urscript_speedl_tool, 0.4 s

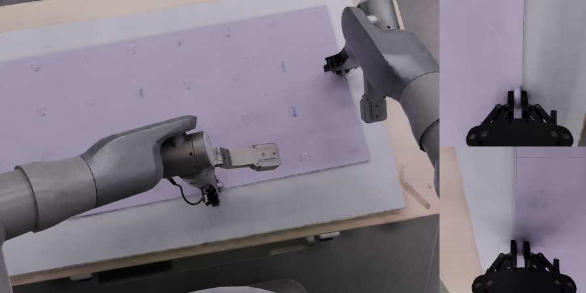R 251 1115 504, -4 99 13, -98 -1 -20, 9. L -11 1114 257, 17 98 4, 20 0 -98, 9. Camera 1126, 0 96 29, 100 0 0

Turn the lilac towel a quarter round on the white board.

speedl(in_tool([0.021, -0.004, -0.002, 0.03, -0.01, 0.05]), a=5) # right
rq_move(255) # right
speedl(in_tool([-0.006, 0.004, -0.004, -0.01, 0.00, 0.06]), a=5) # left
rq_move(255) # left
